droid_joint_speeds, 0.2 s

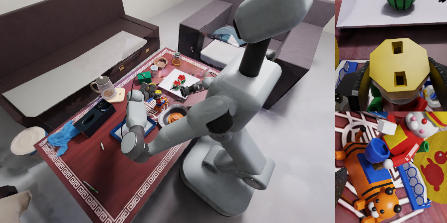R joints -78 49 9 106 -19 11 -16, 418 -67 141, 66 67 -34, 68 -33 66, 97. L joints 13 -45 39 -88 -36 17 44, 491 9 180, 12 -75 -64, -99 -15 -1, 46. Camera -49 535 1035, 36 -43 -83, -76 -65 0

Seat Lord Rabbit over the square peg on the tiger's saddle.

[-0.01, 0.03, -0.02, 0.01, -0.08, -0.04, 0.06, 0.03, 0.00, -0.04, 0.03, 0.05, 0.05, -0.08, 0.03, 0.67]
